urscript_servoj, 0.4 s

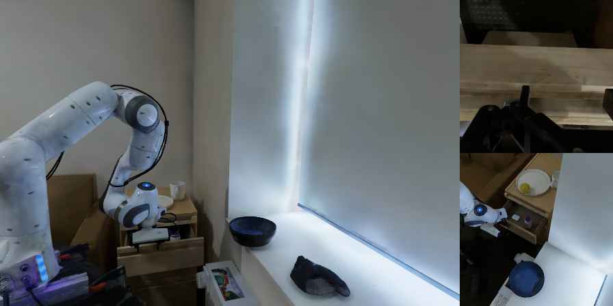R joints -18 51 18 -140 -15 200 -51, 450 105 120, 19 29 -94, -83 56 1, 79. Camera -203 -854 715, 78 61 -14, 62 -79 1
servoj([-0.3203, 0.8841, 0.3076, -2.4486, -0.2556, 3.4875, -0.8859])
rq_move(29)

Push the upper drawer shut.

servoj([-0.3322, 0.8837, 0.3108, -2.4553, -0.2628, 3.4933, -0.8898])
rq_move(30)
